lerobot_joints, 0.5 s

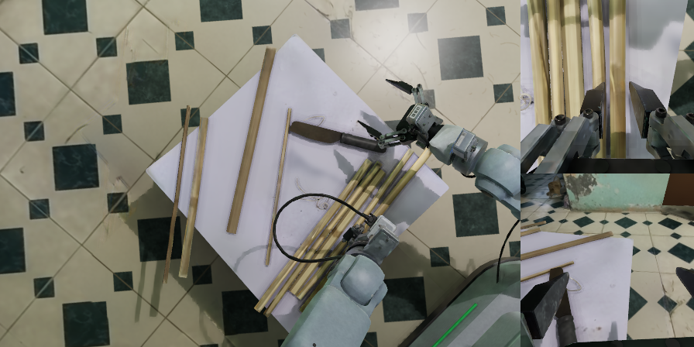R joints -76 71 28 117 16 -33 -1, 531 -214 122, 90 15 -40, 18 -98 3, 101. L joints -42 -71 111 -111 -91 22 -3, 337 -22 32, 3 -34 -94, -99 -11 1, 24. Camera 555 93 1407, 3 -3 -100, -71 -70 0
{"right_j1.pos": -76.1, "right_j2.pos": 70.9, "right_j3.pos": 27.5, "right_j4.pos": 116.6, "right_j5.pos": 16.2, "right_j6.pos": -33.1, "right_j7.pos": -0.7, "right_grip.pos": 100, "left_j1.pos": -42.0, "left_j2.pos": -70.7, "left_j3.pos": 111.5, "left_j4.pos": -111.3, "left_j5.pos": -90.6, "left_j6.pos": 22.1, "left_j7.pos": -2.8, "left_grip.pos": 23}

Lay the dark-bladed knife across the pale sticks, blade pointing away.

{"right_j1.pos": -63.1, "right_j2.pos": 46.9, "right_j3.pos": 9.4, "right_j4.pos": 118.0, "right_j5.pos": 49.2, "right_j6.pos": -41.6, "right_j7.pos": 21.4, "right_grip.pos": 60, "left_j1.pos": -53.0, "left_j2.pos": -61.8, "left_j3.pos": 114.6, "left_j4.pos": -117.4, "left_j5.pos": -86.9, "left_j6.pos": 23.4, "left_j7.pos": 5.2, "left_grip.pos": 22}
